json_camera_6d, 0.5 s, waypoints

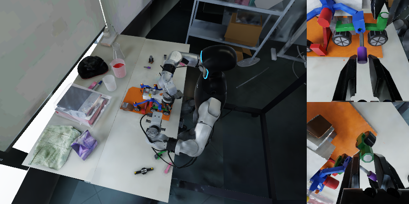R 78 35 916, -1 55 84, 51 72 -47, 18. L 27 93 904, 20 -43 88, 97 23 -11, 14. Camera 902, 0 -53 -85
{"right": {"position": [0.078, 0.035, 0.916], "rotation": [0.860, -0.420, 0.289, 0.509, 0.722, -0.467], "gripper": 0.018}, "left": {"position": [0.027, 0.093, 0.904], "rotation": [0.154, -0.875, -0.458, 0.967, 0.228, -0.111], "gripper": 0.014}}

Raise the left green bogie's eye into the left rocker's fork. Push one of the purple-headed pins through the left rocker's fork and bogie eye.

{"right": {"position": [0.079, 0.035, 0.915], "rotation": [0.861, -0.419, 0.289, 0.509, 0.723, -0.467], "gripper": 0.000}, "left": {"position": [0.027, 0.087, 0.905], "rotation": [0.160, -0.883, -0.442, 0.967, 0.230, -0.110], "gripper": 0.000}}
